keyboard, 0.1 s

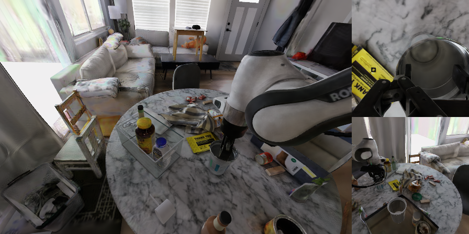R 194 406 307, 2 100 0, -39 0 -92, 60. Camera 515, 3 62 78, 100 -5 0

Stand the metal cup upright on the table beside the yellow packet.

> f1 z28
